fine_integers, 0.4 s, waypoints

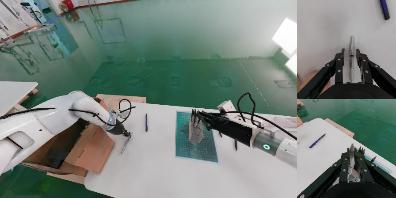R 573 -82 190, 59 67 -46, 73 -68 -4, 10. L 442 304 37, 17 -5 -98, -16 -99 2, 28. Camera 215 21 707, 61 26 -75, 25 -96 -12
57346,-8227,19017,-21674,-9181,-12996,989,44177,30444,3738,30836,-2410,2713,2772

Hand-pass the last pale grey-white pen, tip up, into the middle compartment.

56566,-8316,14052,-21682,-9028,-12866,0,43987,30313,1714,30846,-2414,2809,2760
